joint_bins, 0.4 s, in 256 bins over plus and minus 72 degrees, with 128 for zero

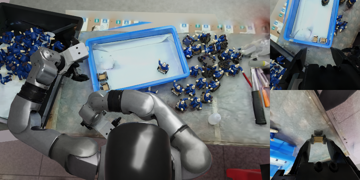R joints -100 24 87 48 -29 -50 55, 145 159 38, 4 8 -100, -78 62 2, 40. L joints -58 78 -35 2 -29 46 -74, 299 194 153, 19 -47 -86, -91 -42 3, 63. Camera -13 6 899, 31 2 -95, 4 -100 0

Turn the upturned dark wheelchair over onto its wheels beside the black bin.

128 128 129 127 128 129 128 0 128 128 128 128 129 128 128 201
